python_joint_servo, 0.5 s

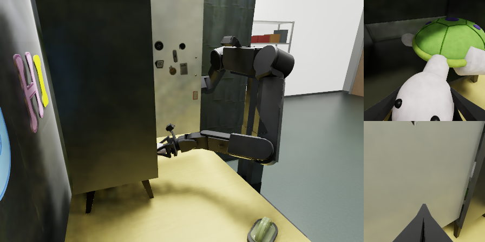R joints 15 51 -8 -102 -51 57 -2, 308 -264 342, 48 88 0, 88 -48 -1, 0. L joints 21 -24 -60 94 34 32 -10, 471 49 183, 89 -38 -27, -39 -92 1, 57. Camera 676 933 651, -32 -88 -34, -94 35 0
right.servo_j([0.261, 0.897, -0.142, -1.782, -0.887, 1.001, -0.028])
right.gripper.move(0.000)
left.servo_j([0.366, -0.424, -1.043, 1.647, 0.591, 0.562, -0.168])
left.gripper.move(0.057)

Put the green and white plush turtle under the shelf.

left.servo_j([0.520, -0.317, -1.011, 1.336, 0.672, 0.395, -0.113])
left.gripper.move(0.016)
